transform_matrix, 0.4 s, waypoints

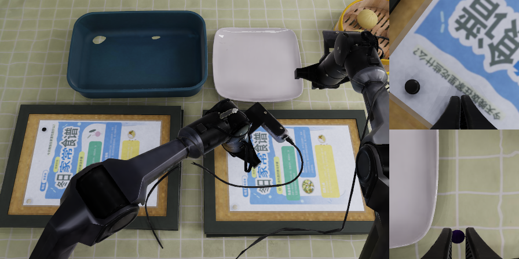R 494 -295 75, 25 1 -97, 0 -100 -1, 9. L 334 -101 42, 16 -18 -97, -77 -64 -1, 0. Camera 3 -7 866, 41 1 -91, 2 -100 0
right matrix: 0.969 -0.005 0.245 0.494 -0.007 -1.000 0.009 -0.295 0.245 -0.010 -0.969 0.075; gripper: 0.009
left matrix: 0.618 -0.770 0.158 0.334 -0.749 -0.638 -0.177 -0.101 0.238 -0.009 -0.971 0.042; gripper: 0.000

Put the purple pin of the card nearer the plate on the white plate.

right matrix: 0.936 0.138 0.324 0.560 0.127 -0.990 0.052 -0.217 0.328 -0.007 -0.945 0.065; gripper: 0.000
left matrix: 0.622 -0.770 0.142 0.331 -0.753 -0.638 -0.161 -0.100 0.215 -0.007 -0.977 0.035
